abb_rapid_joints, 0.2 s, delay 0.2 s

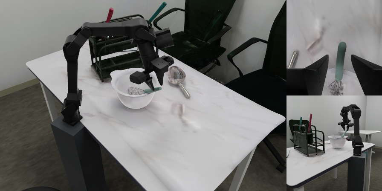R joints -54 99 98 -74 11 53, 316 193 197, 32 1 -95, -30 -95 -11, 40. Camera 714 -542 821, -41 66 -63, 85 53 0
MoveAbsJ [-53.7,98.9,98.2,-74.0,10.6,53.2], vmax, fine, tool0;
g_MoveTo 40.4;

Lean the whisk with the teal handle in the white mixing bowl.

MoveAbsJ [-53.7,98.7,98.9,-74.9,10.6,53.2], vmax, fine, tool0;
g_MoveTo 39.0;
